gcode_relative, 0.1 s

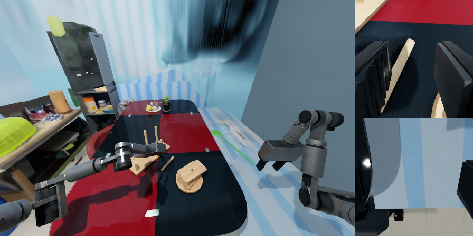R 460 -440 160, 9 2 -100, 2 -100 -2, 72. L 591 85 118, 57 -43 -70, -14 -89 43, 32. Base. Camera 79 -1 652, 87 0 -50, 0 -100 1

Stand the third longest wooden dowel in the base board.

T2 G91 G1 X-1.1 Y-4.6 Z-11.4 A7.1 B-4.2 C-7.6 S31.9
